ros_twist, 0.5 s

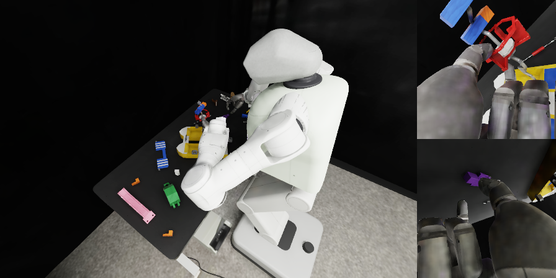R 427 -357 46, 19 34 -92, -85 52 1, 32, tips -47 -76 198, -45 -118 199, -24 -79 96, -4 -83 91, 16 -88 80. L 418 11 233, 68 -73 5, -9 -15 -98, 30, tips -45 75 197, -45 115 197, -25 76 100, -5 79 94, 14 83 85. Camera -22 656 935, 36 -57 -74, -84 -54 0

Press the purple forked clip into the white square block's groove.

right_twist: {linear: {x: 0.010, y: 0.013, z: -0.030}, angular: {x: 0.00, y: -0.02, z: 0.02}}
right_gripper: {position: 0.019}
right_thumb: {thumb_x: 0.007, thumb_y: -0.012, thumb_z: -0.005}
right_index: {index_x: 0.006, index_y: 0.017, index_z: -0.005}
right_middle: {middle_x: 0.000, middle_y: 0.000, middle_z: 0.000}
right_ring: {ring_x: 0.000, ring_y: 0.000, ring_z: 0.000}
right_little: {little_x: 0.000, little_y: 0.000, little_z: 0.000}
left_twist: {linear: {x: 0.000, y: 0.000, z: 0.000}, angular: {x: 0.00, y: 0.00, z: 0.00}}
left_gripper: {position: 0.015}
left_thumb: {thumb_x: 0.000, thumb_y: 0.000, thumb_z: 0.000}
left_index: {index_x: 0.000, index_y: 0.000, index_z: 0.000}
left_middle: {middle_x: 0.000, middle_y: 0.000, middle_z: 0.000}
left_ring: {ring_x: 0.000, ring_y: 0.000, ring_z: 0.000}
left_little: {little_x: 0.000, little_y: 0.000, little_z: 0.000}
